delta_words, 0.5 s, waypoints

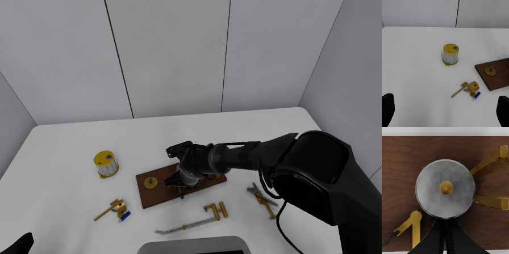R -21 601 389, -12 93 36, 94 0 33, 0. L -316 363 124, -2 47 88, 100 -2 3, 100. Camera 635, -1 69 73, 100 1 0

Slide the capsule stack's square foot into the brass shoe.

R left 1 down 1 away 4 tipnear 1 cw 1 tipright 1 L right 0
